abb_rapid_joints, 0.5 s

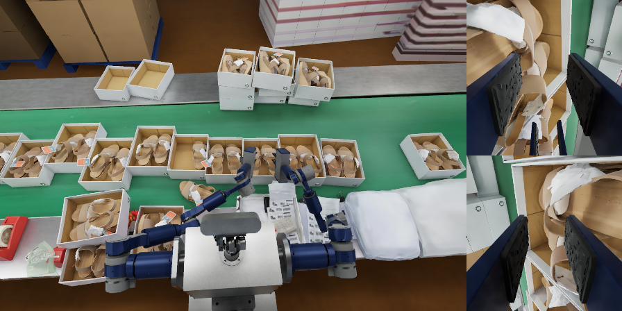R joints -65 71 73 -122 12 90 117, 563 -262 166, 78 7 -62, -63 5 -78, 27. L joints -119 -132 146 -58 30 69 -141, 567 -147 178, 73 -32 -61, 60 -13 79, 35. Camera -175 10 1300, 56 -3 -83, -5 -100 1
T_ROB_R: MoveAbsJ [-65.2,71.1,73.4,-121.9,12.0,89.6,116.5], vmax, fine, tool0;
T_ROB_R: g_MoveTo 27.4;
T_ROB_L: MoveAbsJ [-119.5,-132.0,146.1,-58.1,30.4,68.6,-141.4], vmax, fine, tool0;
T_ROB_L: g_MoveTo 34.6;

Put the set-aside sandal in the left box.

T_ROB_R: g_MoveTo 27.6;
T_ROB_L: MoveAbsJ [-118.6,-131.5,146.7,-61.0,29.7,71.2,-140.2], vmax, fine, tool0;
T_ROB_L: g_MoveTo 34.5;
